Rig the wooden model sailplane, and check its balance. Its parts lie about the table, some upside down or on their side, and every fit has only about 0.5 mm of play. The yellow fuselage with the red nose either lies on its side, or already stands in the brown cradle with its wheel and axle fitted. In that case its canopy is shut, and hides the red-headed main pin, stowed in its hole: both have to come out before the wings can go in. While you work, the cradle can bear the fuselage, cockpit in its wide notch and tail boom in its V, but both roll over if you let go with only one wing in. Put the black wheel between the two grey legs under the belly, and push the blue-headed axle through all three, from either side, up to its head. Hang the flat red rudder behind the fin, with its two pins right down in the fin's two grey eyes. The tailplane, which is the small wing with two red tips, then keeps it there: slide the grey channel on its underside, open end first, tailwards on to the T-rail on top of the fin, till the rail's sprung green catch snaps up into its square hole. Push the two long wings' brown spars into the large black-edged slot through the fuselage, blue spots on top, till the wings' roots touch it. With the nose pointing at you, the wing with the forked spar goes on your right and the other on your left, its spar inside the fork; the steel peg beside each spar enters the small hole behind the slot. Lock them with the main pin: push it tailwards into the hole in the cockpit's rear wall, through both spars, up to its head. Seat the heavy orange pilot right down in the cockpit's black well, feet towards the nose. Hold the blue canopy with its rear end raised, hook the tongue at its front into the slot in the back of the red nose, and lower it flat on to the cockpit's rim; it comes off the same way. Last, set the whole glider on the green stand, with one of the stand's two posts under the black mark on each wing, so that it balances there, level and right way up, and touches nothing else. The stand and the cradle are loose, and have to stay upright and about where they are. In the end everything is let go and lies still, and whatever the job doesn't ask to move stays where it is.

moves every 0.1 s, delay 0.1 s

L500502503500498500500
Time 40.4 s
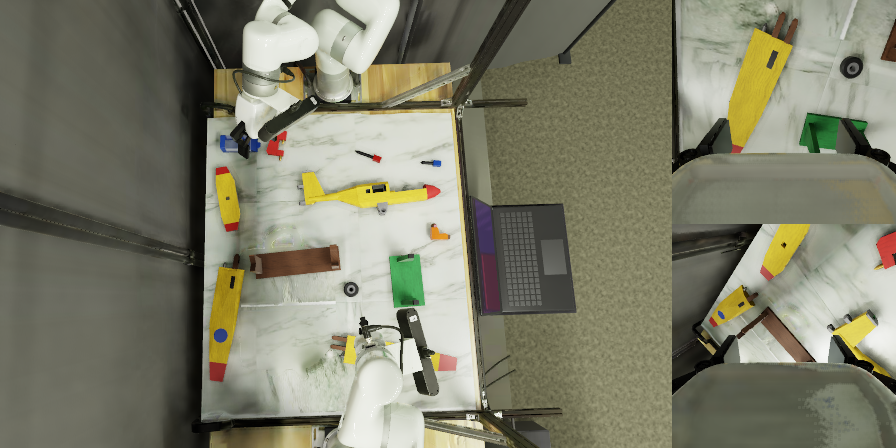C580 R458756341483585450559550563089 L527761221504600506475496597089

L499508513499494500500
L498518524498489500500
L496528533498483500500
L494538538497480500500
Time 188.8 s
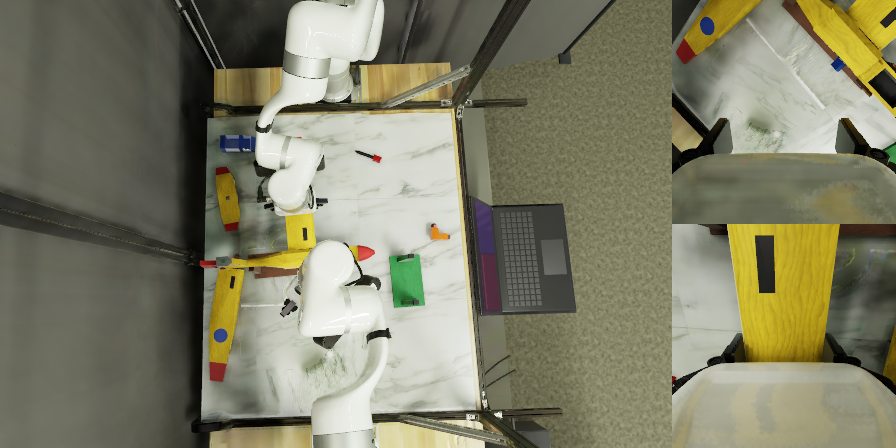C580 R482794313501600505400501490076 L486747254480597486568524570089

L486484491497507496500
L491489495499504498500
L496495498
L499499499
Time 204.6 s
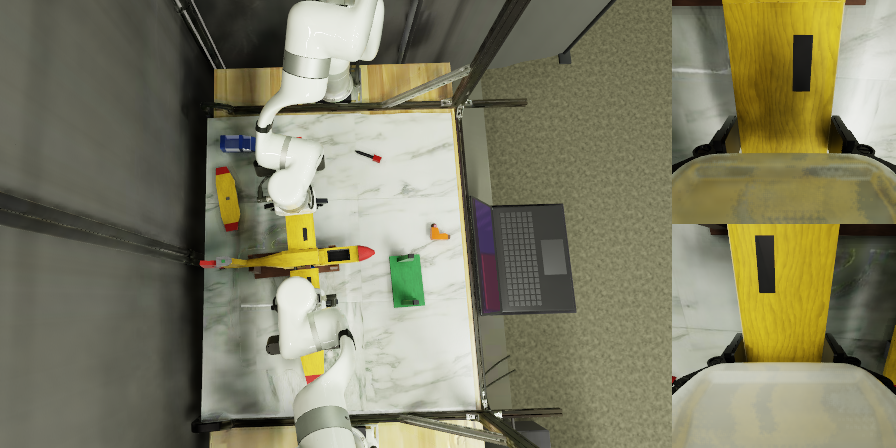C580 R482794313501600505401501490076 L488791246502600491600499509076

L500500503
L500500503
L500500504
L500500504
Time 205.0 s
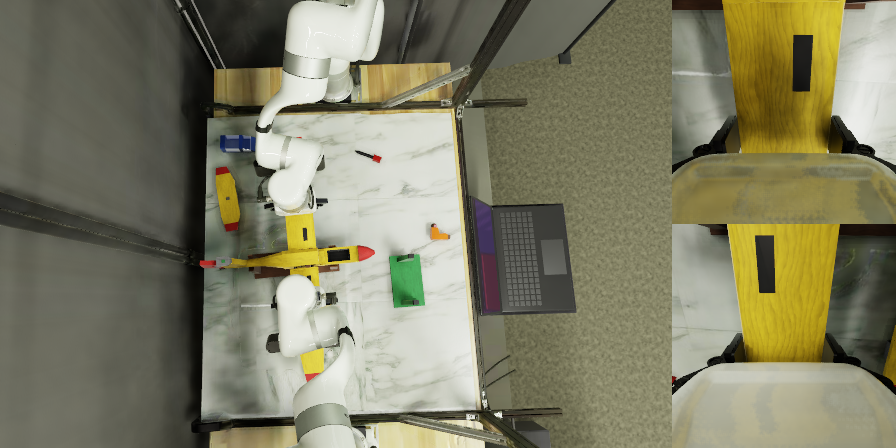C580 R482794313501600505401501490076 L488791247502600491600499509076

L500500503
L500500502
L500500503
L500500503
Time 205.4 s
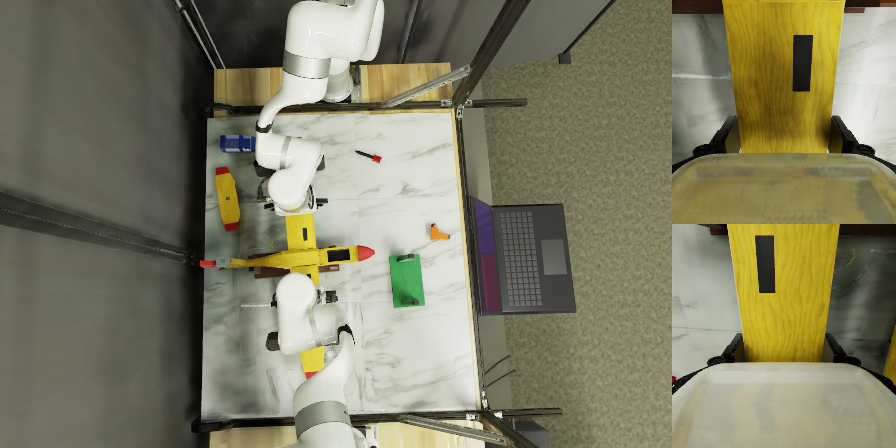C580 R482794313501600505401501490076 L488791248502600491600499508076

L500500503
L500500503
L500499503
L500499503
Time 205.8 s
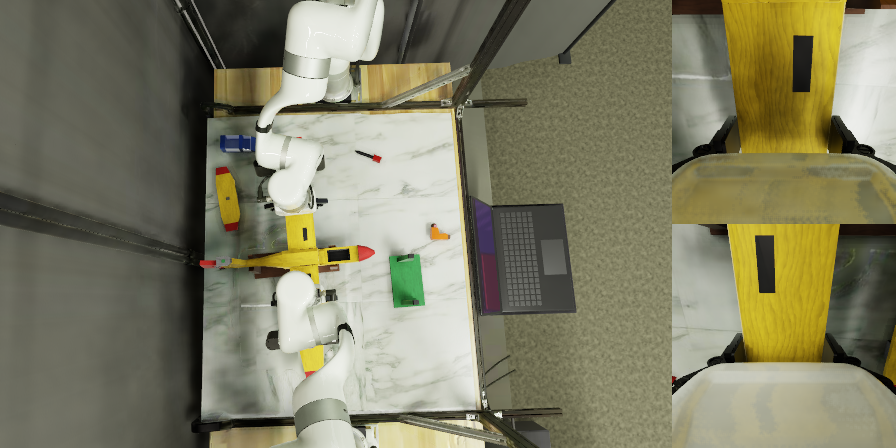C580 R482794313501600505400501490076 L488791248502599490600499509076

L500499503
L500499503
L500498503
L500498503
L500498503
L500499503
R500500500501500500514 L500499503
R500500500501500500513 L500498503
R500500499500500500512 L500498502
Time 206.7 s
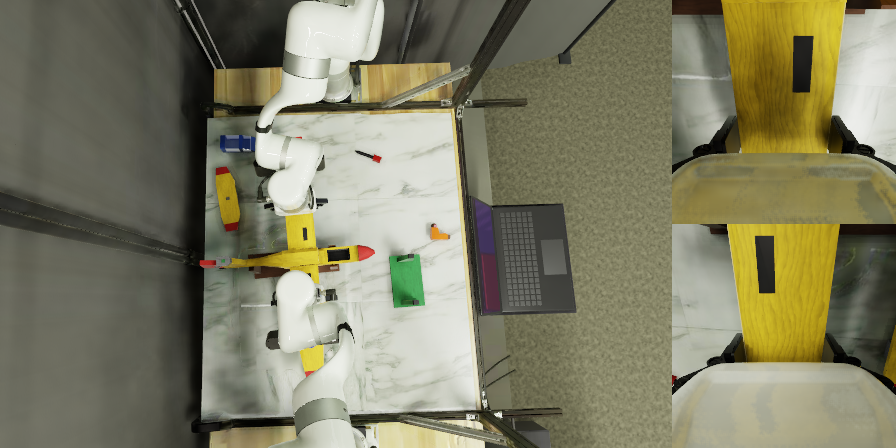C580 R482793313501600506400501490084 L488791248502600490600499509076

hold
hold
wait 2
R500498500
R500496500
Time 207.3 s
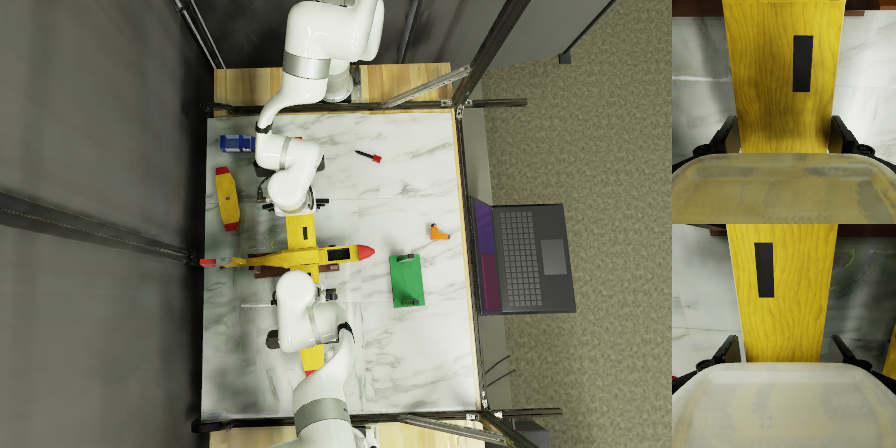C580 R482794313501600506400501490088 L488791248502600490600499509076

R501488499
R502482499500502500500
R507477500499506501460
R511476502499509502460
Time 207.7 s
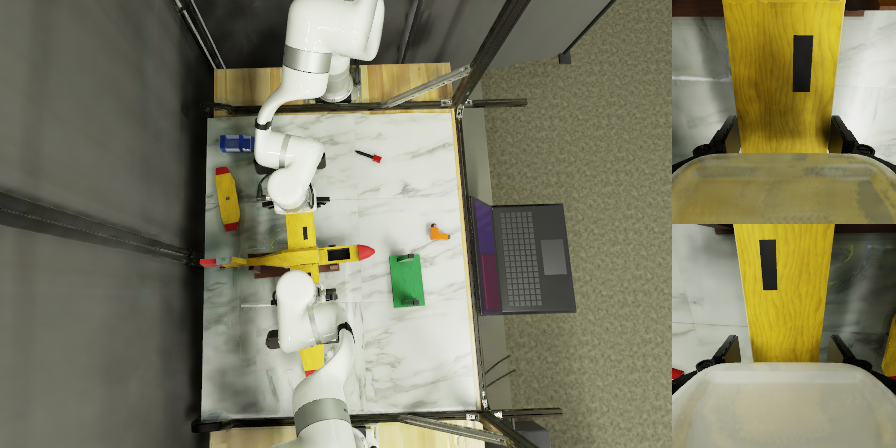C580 R483788313501600507400501495079 L488791248502600491600499509076

R517478505499512502460
R521480507499515503477
R523481509500516503488
R523482509500516503500
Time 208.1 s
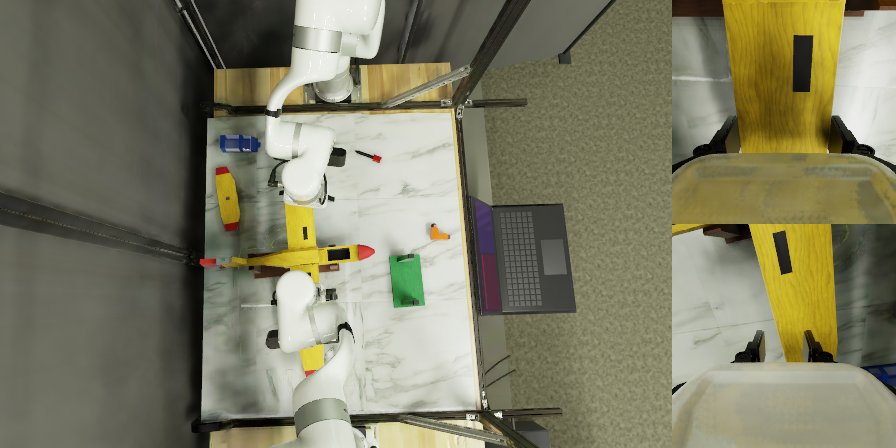C580 R492779316498600507402497518037 L488791248502600491600499509076

R523483508499517503500
R524482509499517503500
R523482509500516503500
R523482508499516502500
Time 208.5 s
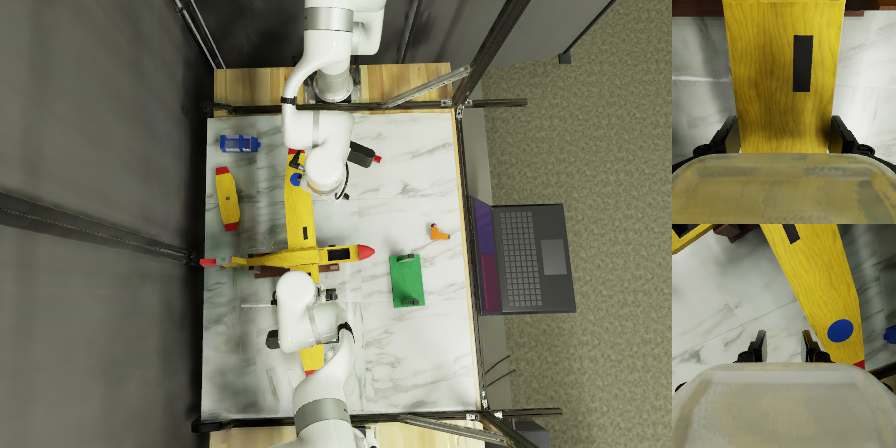C580 R501772321495600508410492544036 L488791248502600491600499509076

R524482508499516502500
R524481509499516503500
R523481508499516503500
R523481507499516503500
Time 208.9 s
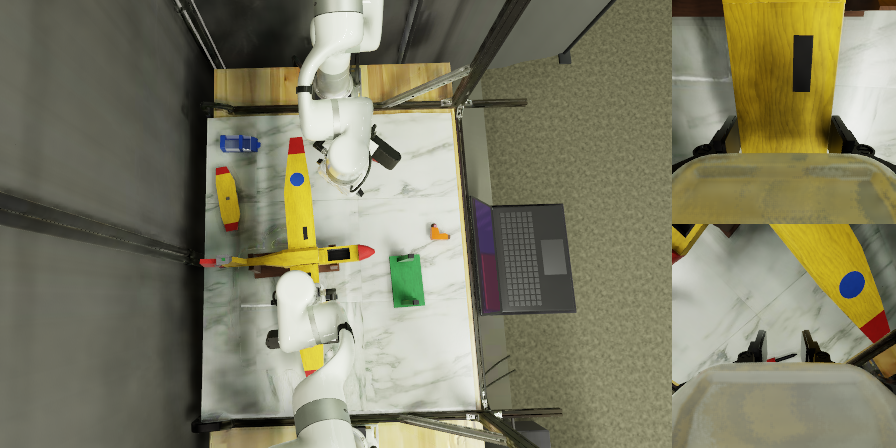C580 R511765325493599509425489566036 L488791248502600491600499509076

R521484506500515502500
R519485505499512502500
R513489503499508501500
R508492502499505501500
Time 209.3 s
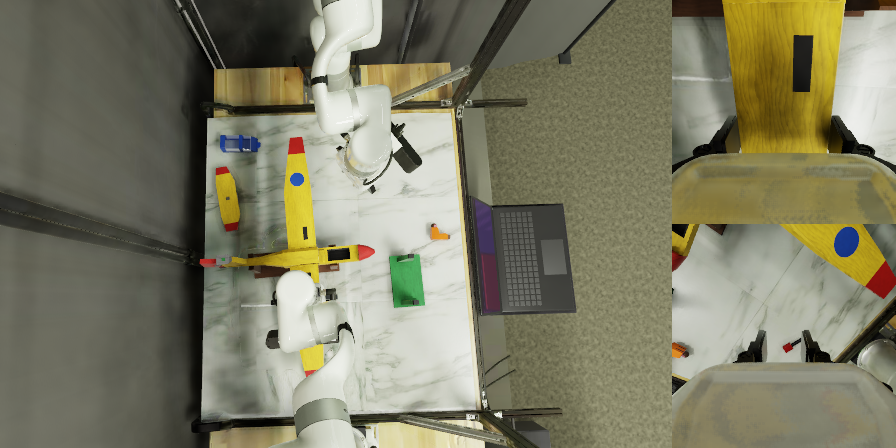C580 R519759327492599510439488579036 L488791248502600491600499509076

R503496501
R502498500
hold
hold
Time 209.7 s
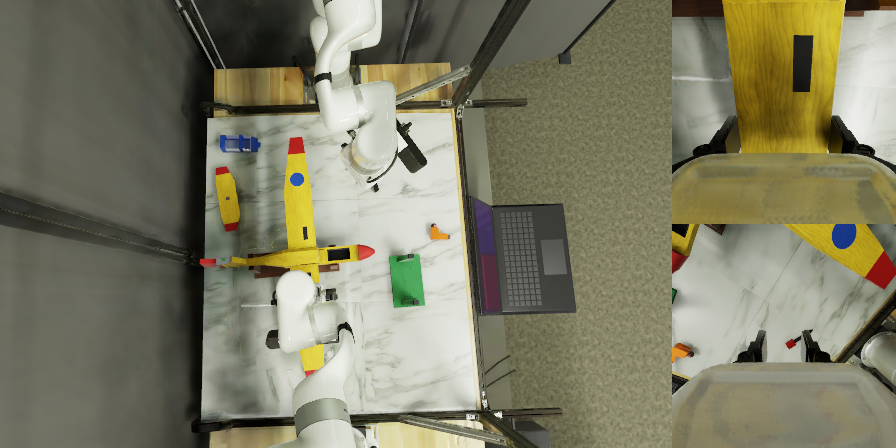C580 R520759328492599509442488580036 L488791248502600491600499509076

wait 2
R500501500
R502504500500502500500
R505510501500505501500
R508516502500507502500
R509521504500509502500
R511524506500510502500
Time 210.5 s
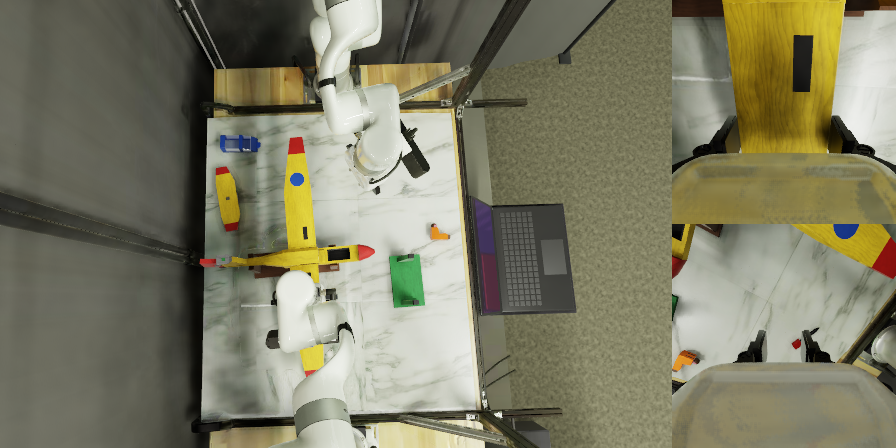C580 R523764328491599509451488587036 L488791248502600491600499509076

R513528508500511503500
R514531509499513504500
R514533512499514504500
R514534515499514503500
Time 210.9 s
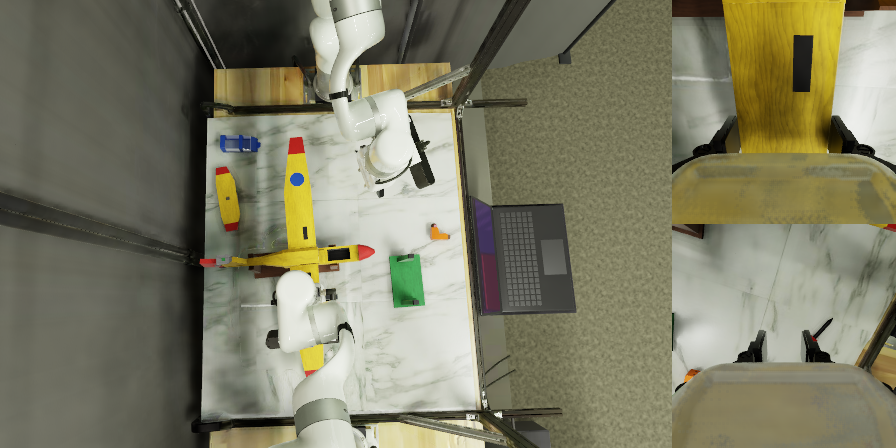C580 R529775330488599508471488595036 L488791248502600491600499509076

R514535516499515503500
R514536519499515504500
R513536521499515504500
R512535522499515503500
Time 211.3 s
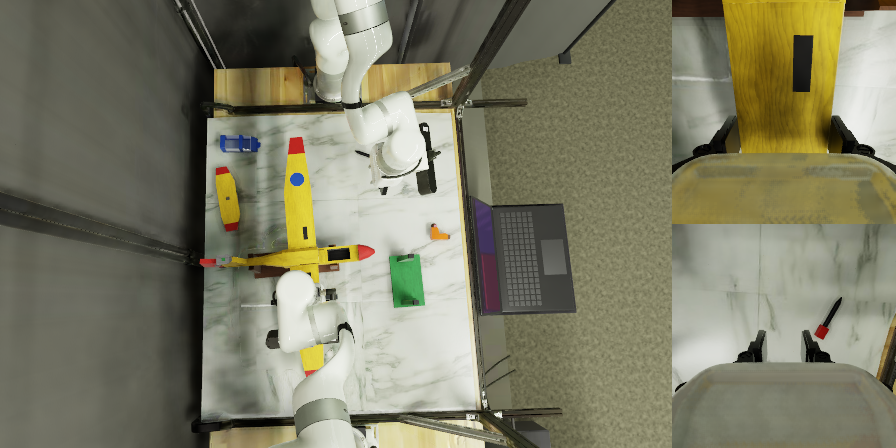C580 R535789337485599508496491600036 L488791248502600491600499509076

R510533523498514503500
R508531524498514503500
R507529525499513503500
R505527524499512503500
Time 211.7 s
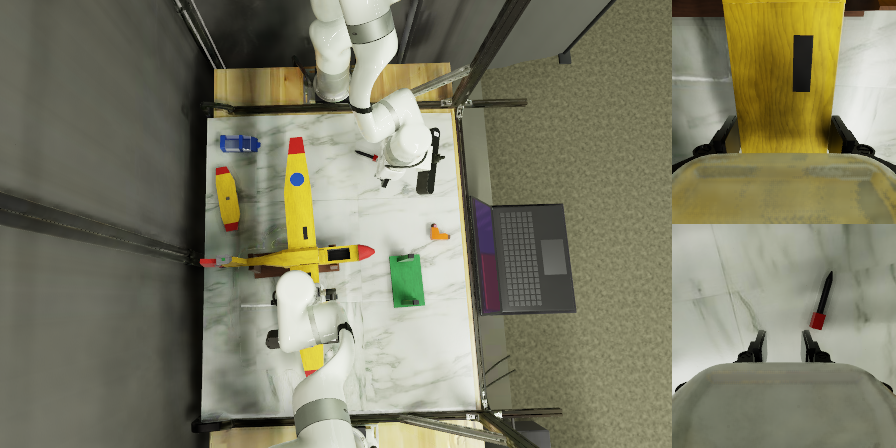C580 R540802345484598508519496598036 L488791248502600491600499509076

R504524522498511503500
R503521521498509502500
R502518518499508501500
R500514515500507501500
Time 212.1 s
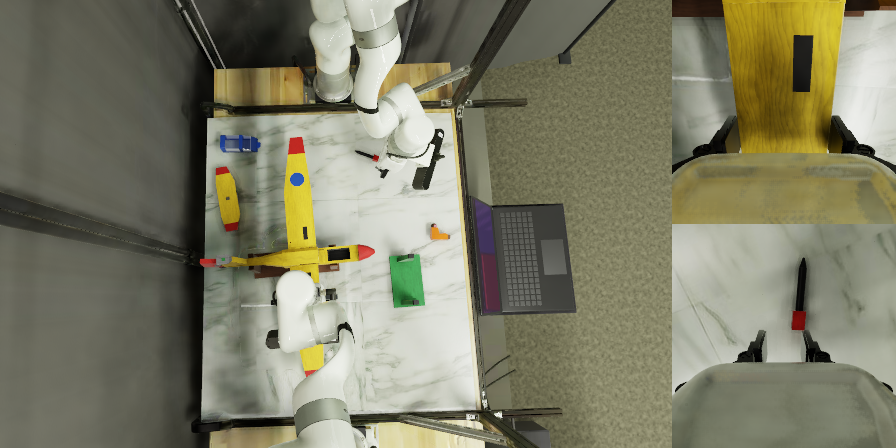C580 R541810353482598507534500594036 L488791248502600491600499509076

R500510512500505501500
R500506507
R499503503
hold
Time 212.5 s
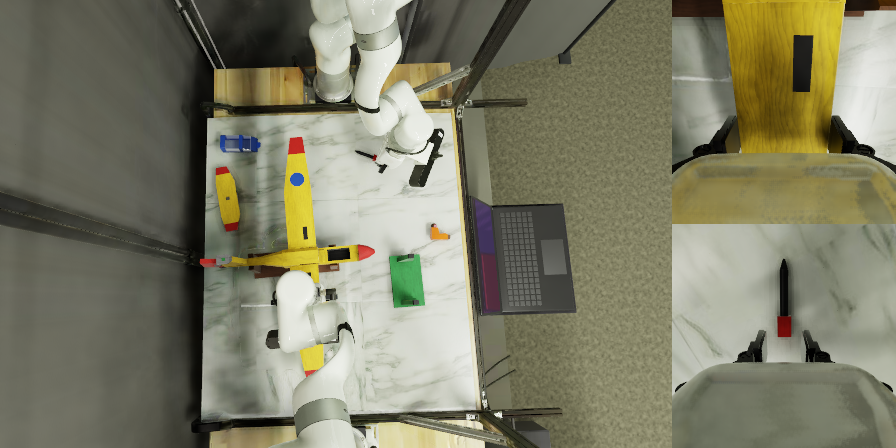C580 R542812356482598507538500592036 L488791248502600491600499509076

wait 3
R499506501
R499510501
R498508502
R498507501
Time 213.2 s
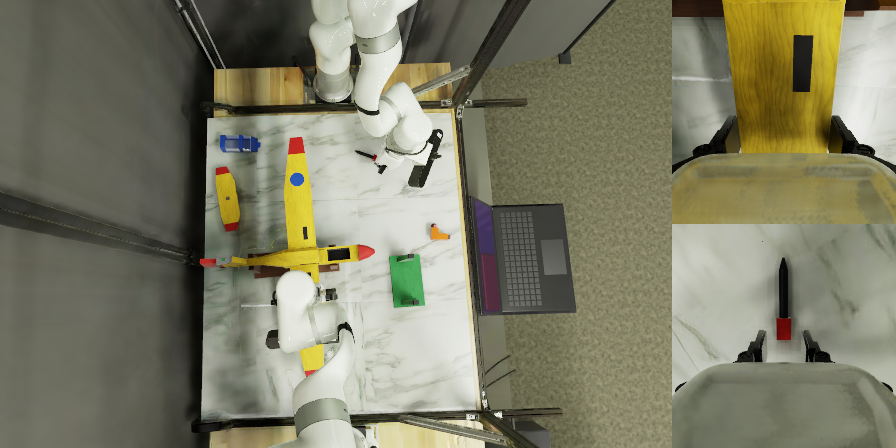C580 R541815356482598508538500593036 L488791248502600491600499509076

R498508500
R497508502
R498507502
R498507501
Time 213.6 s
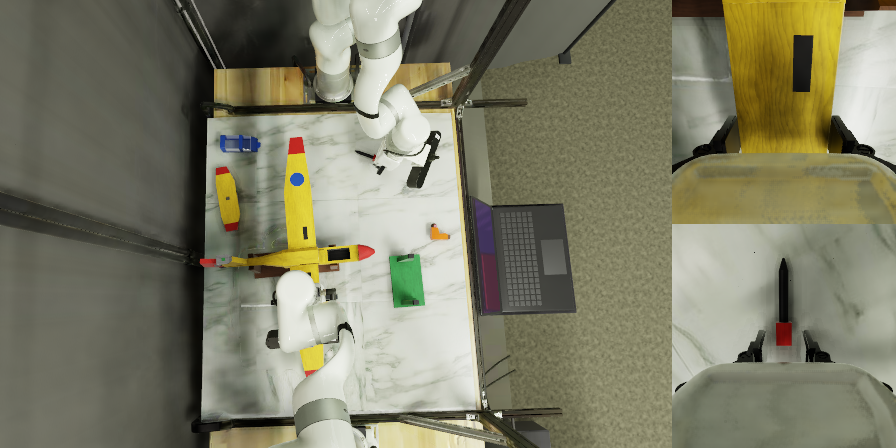C580 R541818356482598507538500593036 L488791248502600491600499509076

R499504501
hold
R500500500500500500464
R500500500500500500464
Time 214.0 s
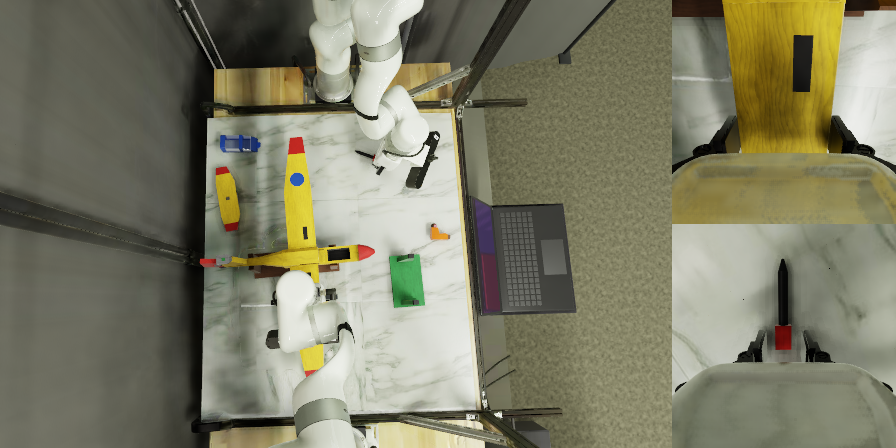C580 R540819357482598508538500592024 L488791248502600491600499509076

R500500500500500500476
R500500500500500500485
R500500500500500500485
R500500500500500500485
R500494500
R500488500
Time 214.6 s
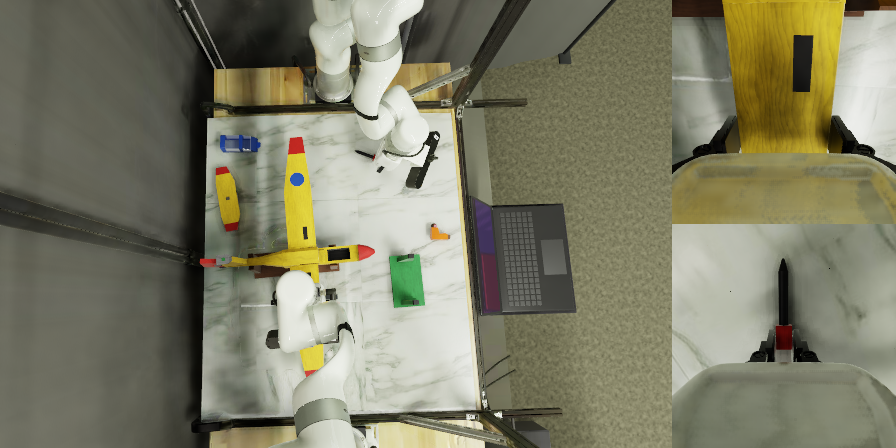C580 R540819357481598508538500592016 L488791248502600491600499509076

R501483498
R501481498
R502487497
R502495498
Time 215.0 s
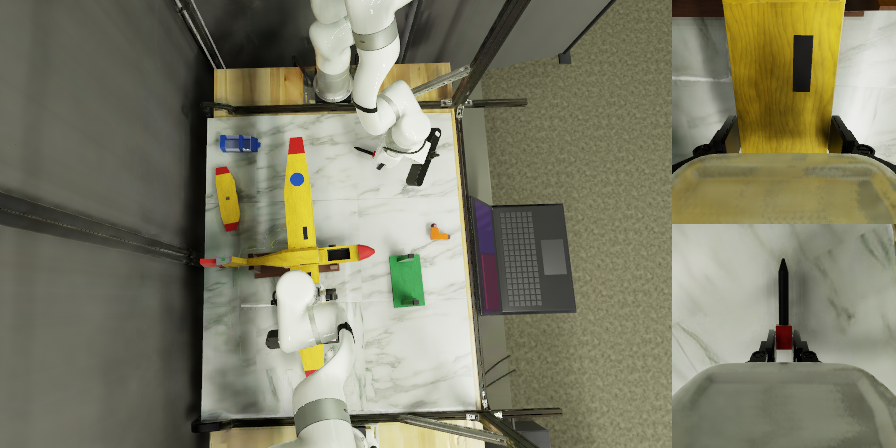C580 R540812356482598508538500592016 L488791248502600491600499509076

hold
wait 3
R501499496
R502495484500497500490
R504488468499494500490
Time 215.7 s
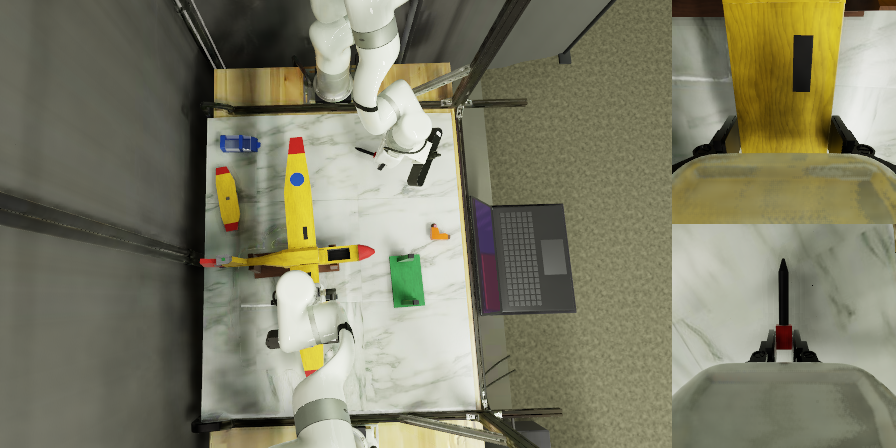C580 R540812354481598508536500593016 L488791248502600491600499509076

R504482452498492499490
R502478440498490499490
R497474431498490500490
R492471424498489500490
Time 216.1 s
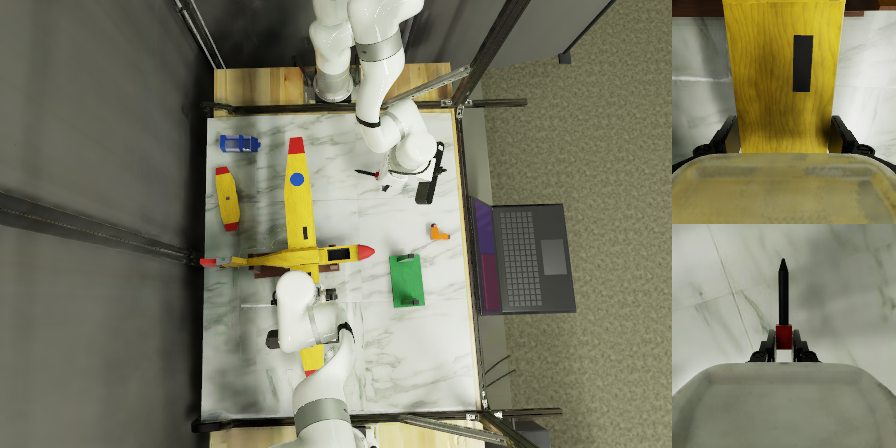C580 R540803332480598504521500598016 L488791248502600491600499509076

R485469421498489500490
R478469423497489501490
R473470427497489502490
R470472435498491503490
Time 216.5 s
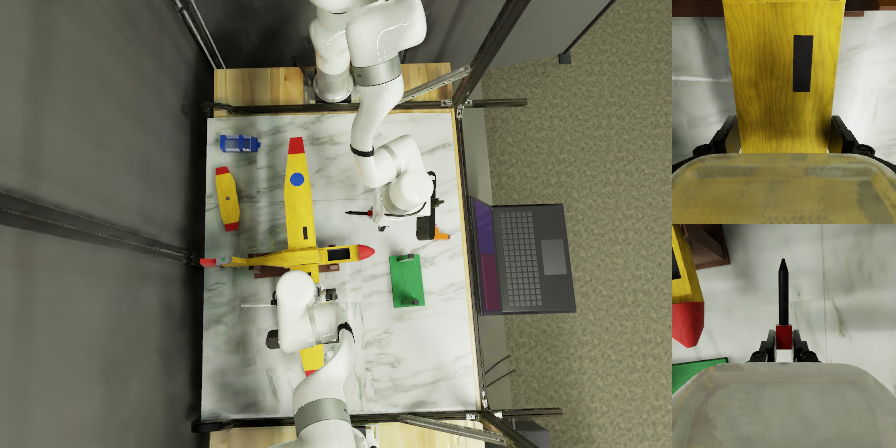C580 R531791302478598498502502600016 L488791248502600491600499509076

R469475444498492503490
R471479454499493502490
R476484467499496501490
R486490479499498501490
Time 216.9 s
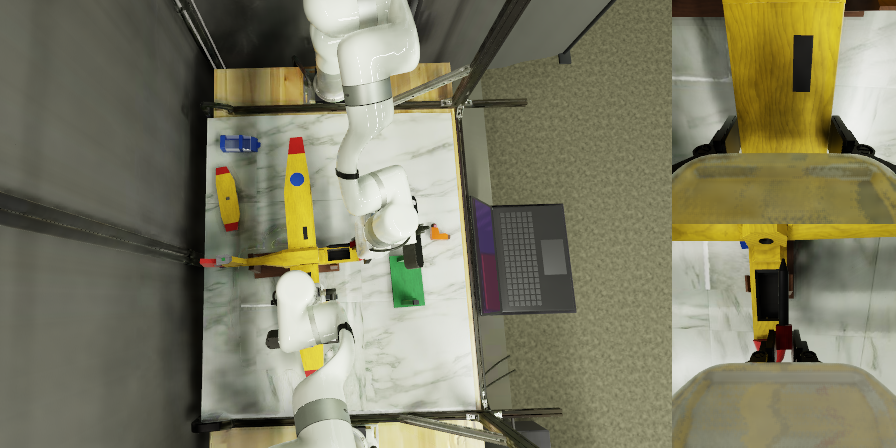C580 R519783284475597495492503600016 L488791248502600491600499509076

R495496491
R499499497
hold
hold
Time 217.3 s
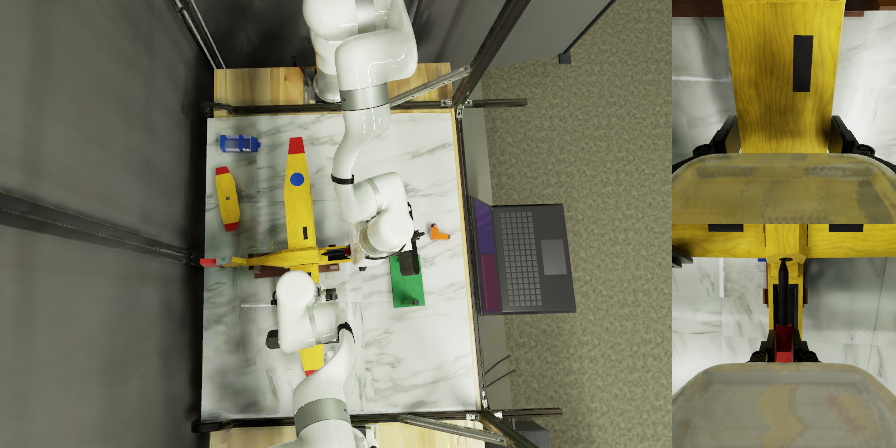C580 R518782281475597494491503600016 L488791248502600491600499509076

hold
R499504500
R499508501
R499511502
R499507502
R499507501499500500490
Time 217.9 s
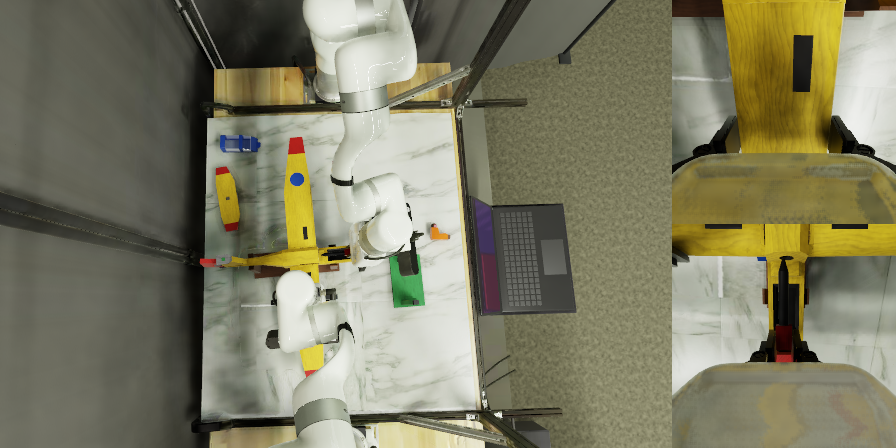C580 R517785282475597494491503599016 L488791248502600491600499509076

R499508501
R499511503
R499507501
R498507501
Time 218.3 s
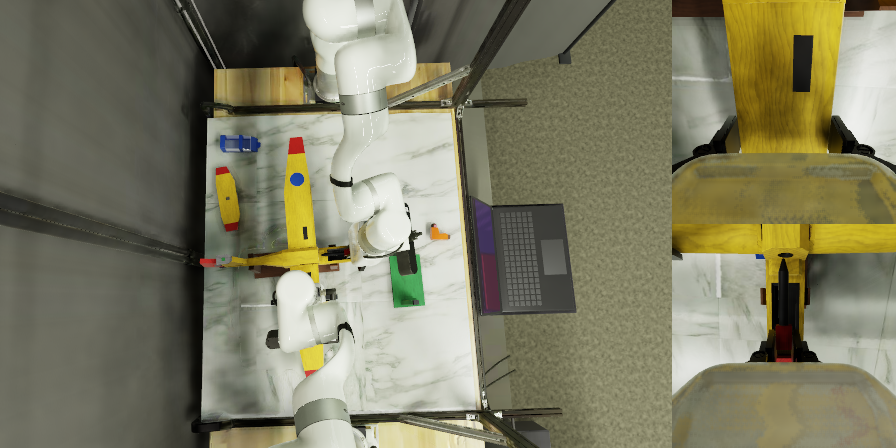C580 R517788282475597493491505599016 L488791248502600491600499509076

R498508500
R498507501
R497503501
R495500500
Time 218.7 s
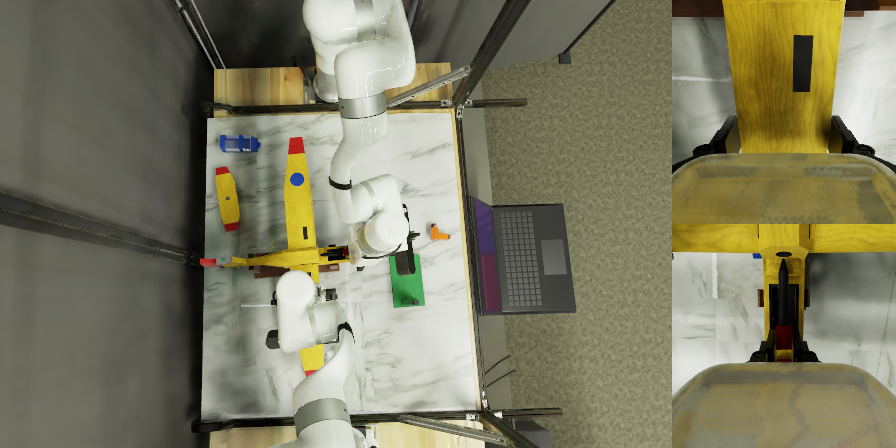C580 R516790282475597493491504599016 L488791248502600491600499509076

R494500500
R494500499
R494500499
R495500500
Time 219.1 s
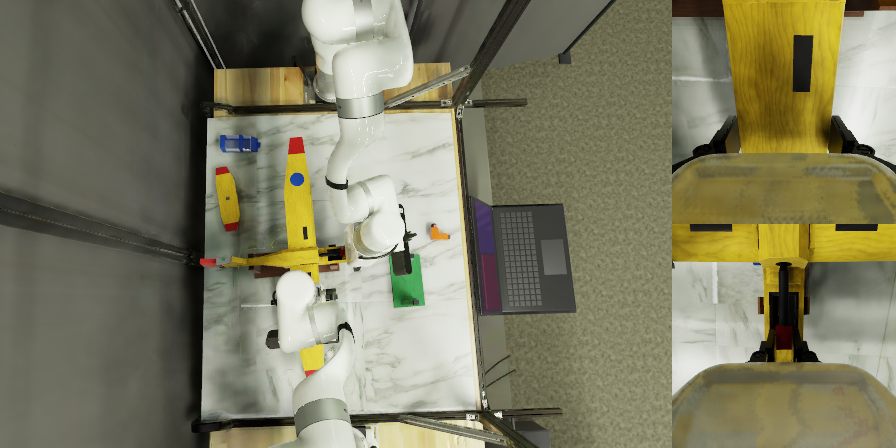C580 R514790281475597493491504599016 L488791248502600491600499509076

R495500500
R495500500
R494500500
R494500500
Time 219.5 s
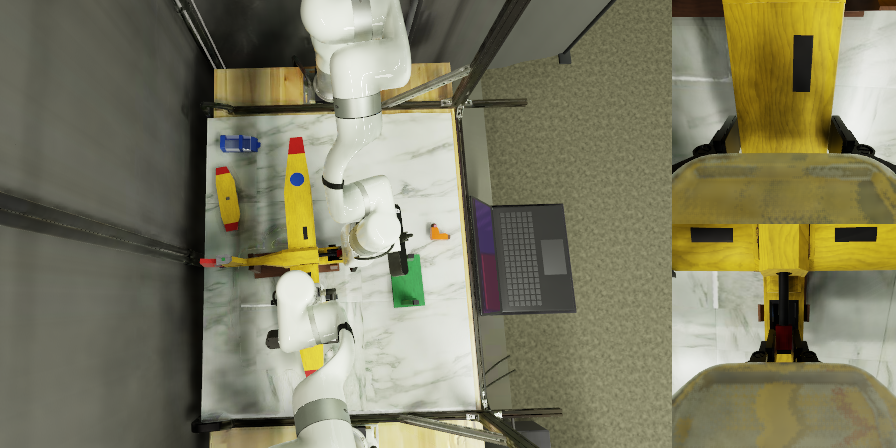C580 R512790281475597493491504599016 L488791248502600491600499509076

R493500499
R493501499
R493501499
R493500500
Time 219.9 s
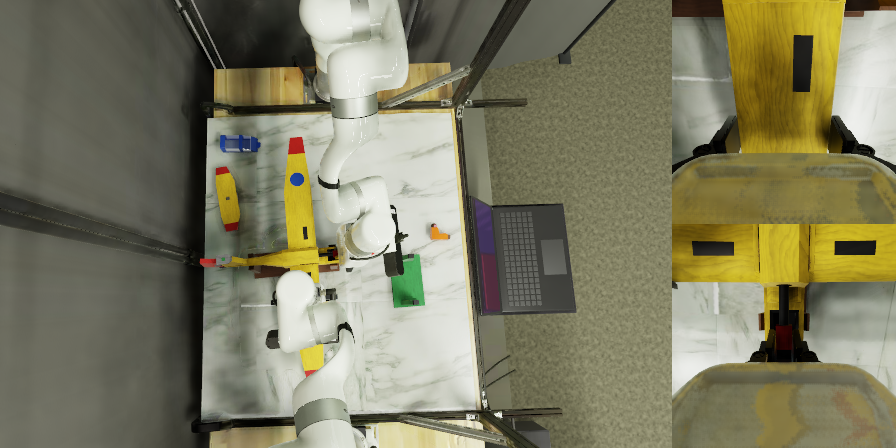C580 R509790281475597493491505599016 L488791248502600491600499509076

R493500500
R493500500
R493500499
R493500499
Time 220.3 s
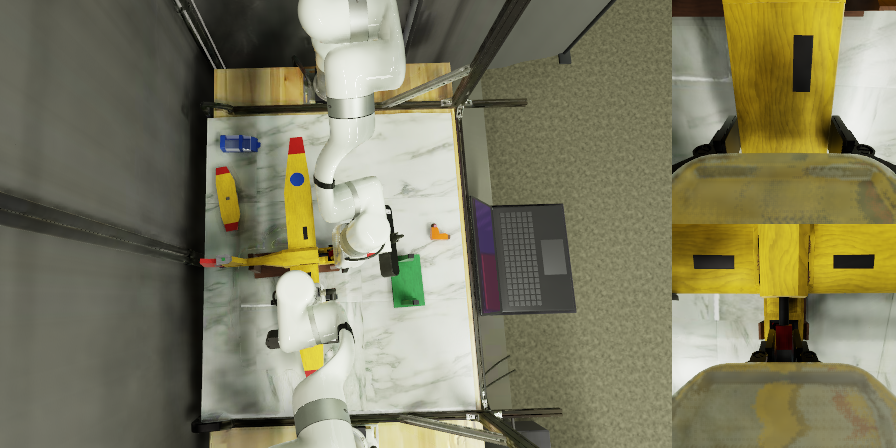C580 R506790281475597493491504599016 L488791248502600491600499509076

R496500500
R496500500
R495501500
R496500500
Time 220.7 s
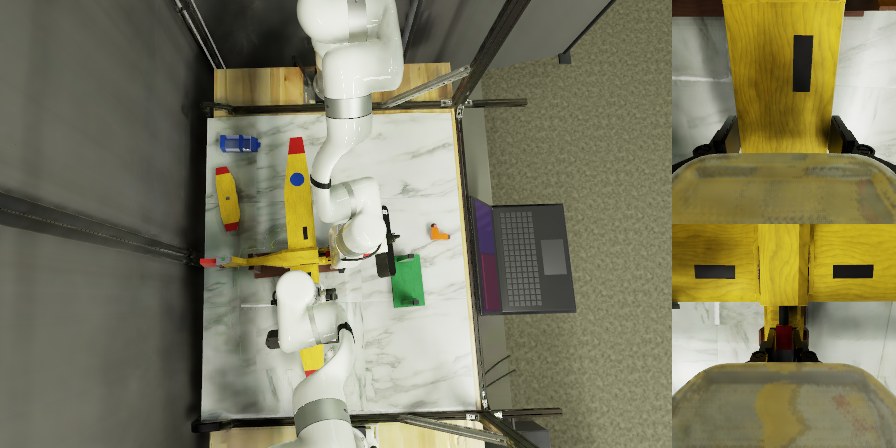C580 R504790281475597493491505599016 L488791248502600491600499509076

R497500500
R496500500
R496500500
R496500500
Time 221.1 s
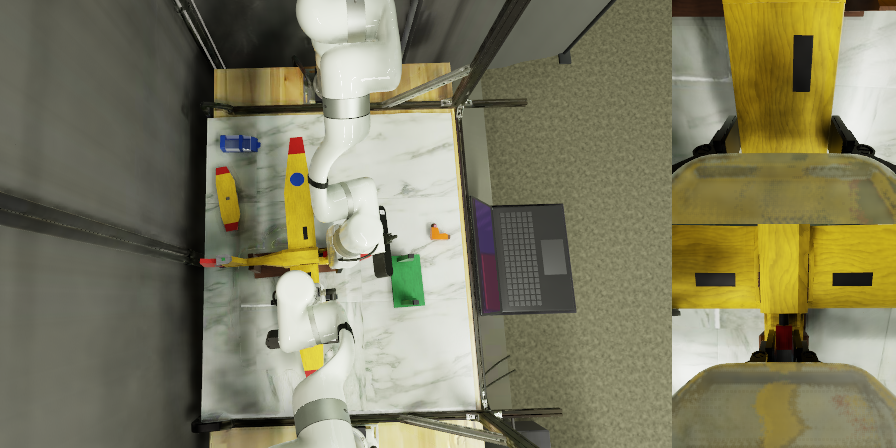C580 R503790280475597493491504599016 L488791248502600491600499509076

R495500500
R496500500
R496500500
R496501500
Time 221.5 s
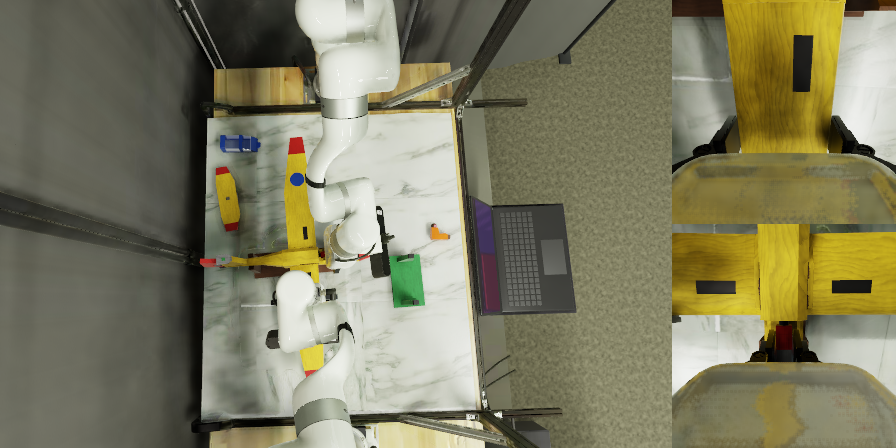C580 R501790280475597493491504599016 L488791248502600491600499509076

R496501500
R496500500
R495500500
R496500500
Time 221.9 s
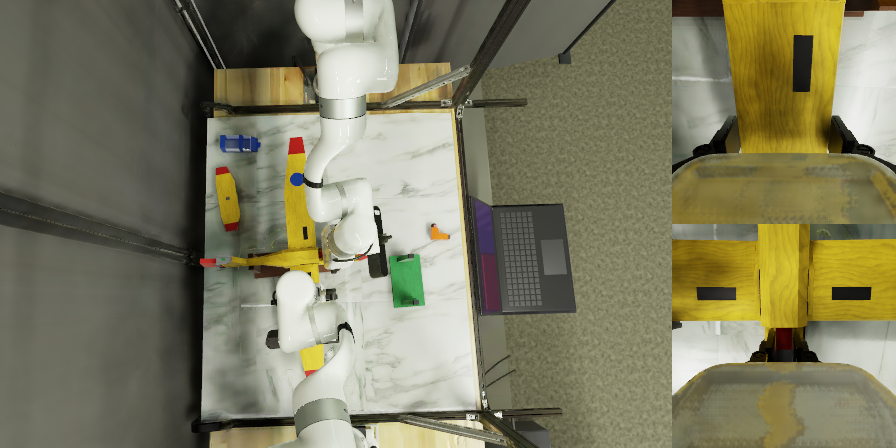C580 R500790280475597493490504599016 L488791248502600491600499509076

R496500500
R497500500
R497500500
R497500500
R497500500
R497500500
R497500500
R497500500
R497500500500501500514
R497500500500501500513
R498500500500501500510
